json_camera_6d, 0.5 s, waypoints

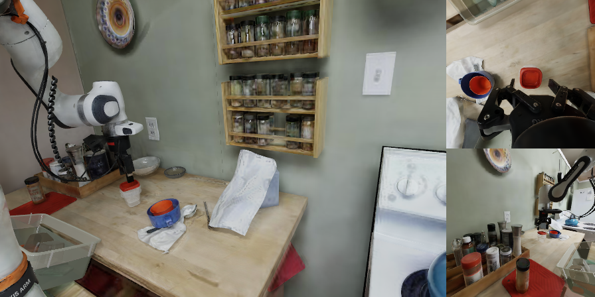R -352 110 931, 8 94 32, -59 -22 78, 88. Camera 500, -8 -94 -34
{"arm": {"position": [-0.352, 0.110, 0.931], "rotation": [-0.801, 0.256, -0.541, -0.593, -0.216, 0.776], "gripper": 0.088}}

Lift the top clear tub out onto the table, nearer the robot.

{"arm": {"position": [-0.345, 0.158, 0.951], "rotation": [-0.806, 0.253, -0.536, -0.588, -0.226, 0.777], "gripper": 0.088}}
